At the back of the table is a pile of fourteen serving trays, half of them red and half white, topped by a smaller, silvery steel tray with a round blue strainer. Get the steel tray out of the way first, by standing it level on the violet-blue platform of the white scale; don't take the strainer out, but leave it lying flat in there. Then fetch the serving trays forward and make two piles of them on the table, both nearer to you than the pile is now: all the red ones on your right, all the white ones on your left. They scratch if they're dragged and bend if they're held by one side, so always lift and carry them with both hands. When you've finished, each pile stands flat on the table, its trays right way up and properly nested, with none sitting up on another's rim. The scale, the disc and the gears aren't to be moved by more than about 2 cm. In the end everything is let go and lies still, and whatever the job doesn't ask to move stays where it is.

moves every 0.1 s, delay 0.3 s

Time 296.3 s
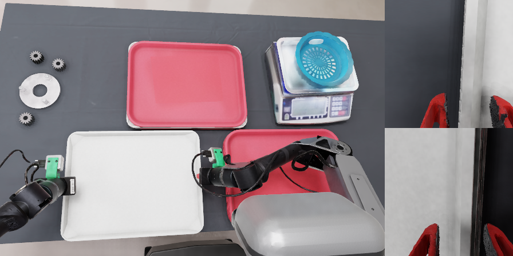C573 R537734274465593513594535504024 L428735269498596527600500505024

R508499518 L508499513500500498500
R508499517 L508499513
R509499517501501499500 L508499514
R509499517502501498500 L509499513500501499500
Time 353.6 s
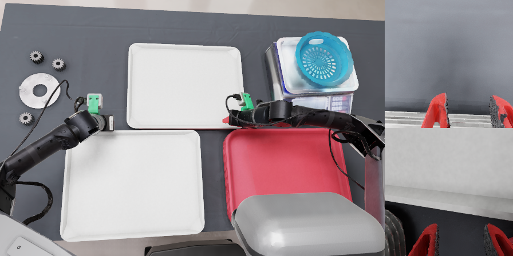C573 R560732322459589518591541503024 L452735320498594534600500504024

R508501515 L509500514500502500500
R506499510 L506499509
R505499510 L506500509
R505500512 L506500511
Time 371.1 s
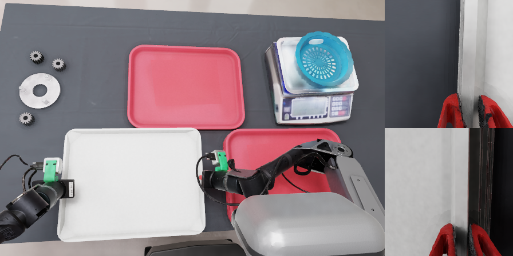C573 R536731272459589520591541503007 L428732268499594534600500504010

R499505498 L500504499
R499505499 L500504499
R499505499 L500505499
R499505499 L501505499
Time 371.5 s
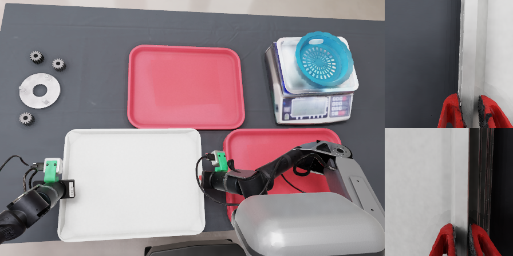C573 R536732272459589520591541502007 L428733268499594534600500504010

R500505498 L501504498
R500506498 L501504498
R499505498 L500504499
R499505498 L501504499
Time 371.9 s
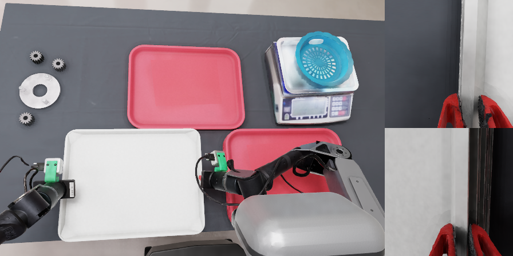C573 R536733272459589520591541503007 L428734268498594534600500504010

R499504499499499500519 L501503499500500500515
R499503499499499500519 L500502499500500500515
R499502499499500500514 L501502498499500500513
R500502498 L502502498
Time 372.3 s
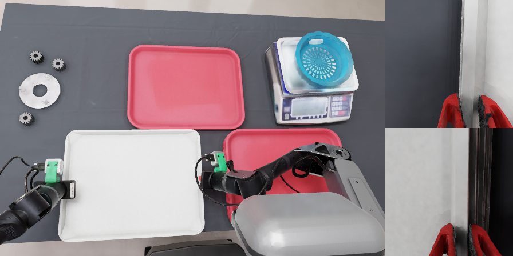C573 R536734272460589520591541503010 L428735268498594534600501504012

R500502498 L502502498
L501501498
hold
hold
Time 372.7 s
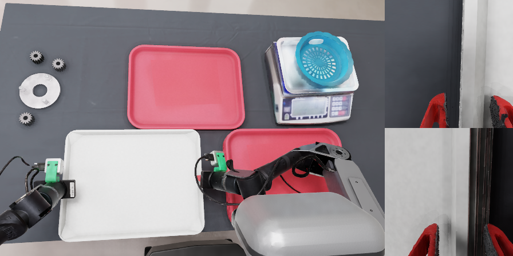C573 R536734272460589520591541503024 L428735268498594534600501503025

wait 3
R500494501 L500496500
R500488502 L500490501
R500484503 L500488502
R502486508 L501488504
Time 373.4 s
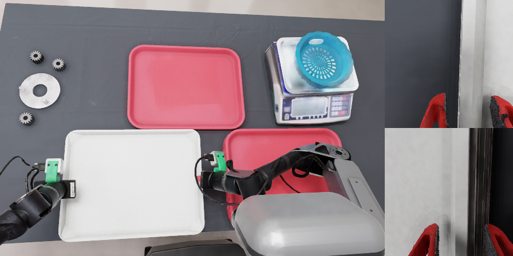C573 R536734271460590518592540503024 L428735268498594533600501504025

R504490511503500500500 L502490506
R506494515 L505494510501500499500
R508497516 L507497512
R509499517502500499500 L508499512500501498500
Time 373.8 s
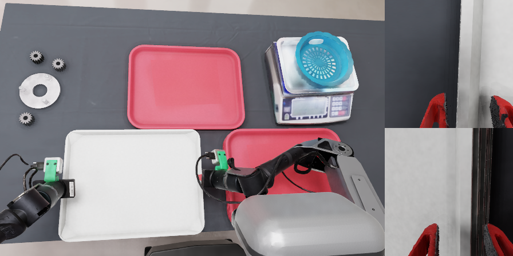C573 R536731273460590519591540503024 L428732268498594533600501504025

R509499519503501498500 L508499513
R508499518502501498500 L506498513500501499500
R508499517 L507498513
R508499518502501498500 L507498513500500499500
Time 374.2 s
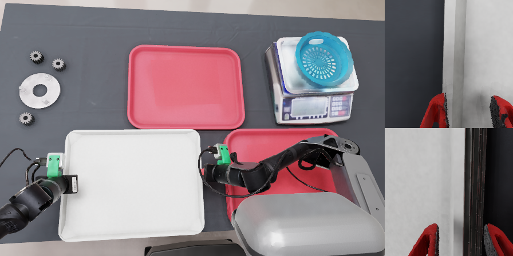C573 R538730278460589521592540503024 L431730272500594533600499504025

R509499518503501498500 L507499513499500498500
R506499512 L505499510
R506499512 L505499511
R506499515502500499500 L506499511500501499500
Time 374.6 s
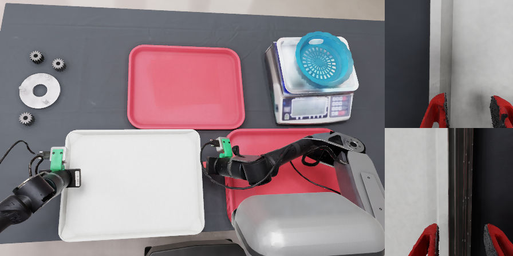C573 R541730284462590522592538504024 L433730276502595531600497504025

R508499518502501498500 L507499513
R508499518502501498500 L507499513500501499500
R508499517503501498500 L507499513499500498500
R508499517503501498500 L508499514
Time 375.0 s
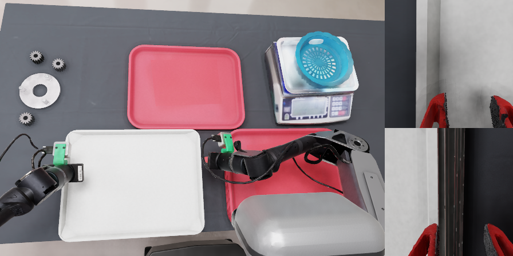C573 R542730288463590524593537504024 L435730280504595531600495503025

R508499517 L507498514500501499500
R508499518502500499500 L508499513500501498500
R507499513 L505499509
R507499512502501499500 L505499510500501499500
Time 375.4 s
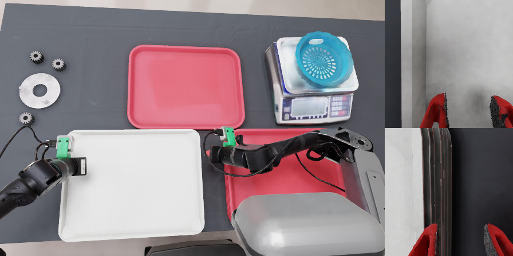C573 R544730294465590526594535504024 L437730284506595530600493503025

R507499514503501498500 L506499511499501499500
R508499517503501498500 L507498513499501499500
R508498517503501498500 L508498513499501498500
R508498518503501498500 L507499514
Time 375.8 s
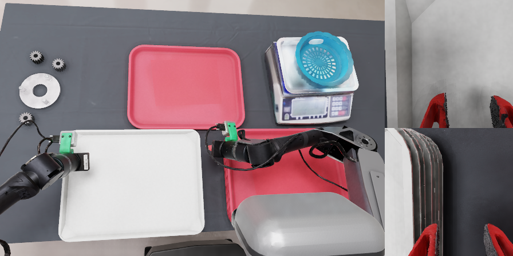C573 R546731298466590527594534504024 L439730287507596529600491503025

R508498518503500498500 L507499514500500498500
R508499518503500498500 L508499513499501498500
R508499517502501498500 L508498513
R506499511 L505498510
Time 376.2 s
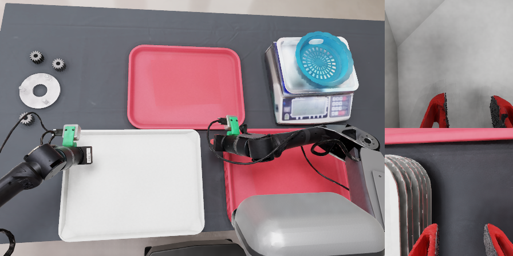C573 R548731303469590530595532505024 L441730291510596527599489503025

R505498512502501499500 L506499510500500498500
R506499514502500498500 L505499511499500498500
R508499517503500498500 L507499513499501498500
R508499517503501498500 L508498514
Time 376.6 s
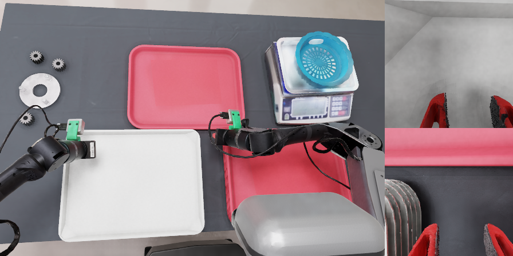C573 R550731308471590532595530505024 L443730294512596526599487502025

R508499516503501498500 L508498513500501498500
R507499517503501498500 L508498513499501498500
R507499518503501498500 L507499513499500498500
R508498518503500498500 L508499514500501498500
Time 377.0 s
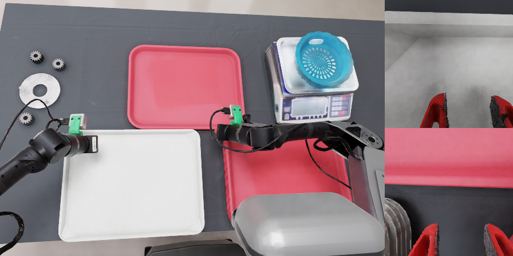C573 R553732314473590535596527505024 L446730299515596524599484502025

R505498512 L506499509
R506499512502501499500 L506498509500501498500
R506500514503501498500 L506498511499500498500
R507500517503501498500 L506498514499500498500
